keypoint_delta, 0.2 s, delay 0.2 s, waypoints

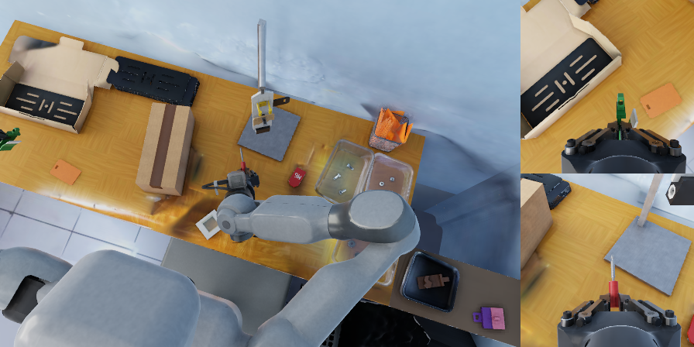R -49 1204 361, 0 80 61, 98 -11 15, 13. L -722 1111 429, 20 96 18, 55 4 -84, 5. Camera 1282, 0 96 28, 100 0 0

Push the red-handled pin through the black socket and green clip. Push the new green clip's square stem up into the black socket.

R533502497484487508454486515 L506461470544473541547474532
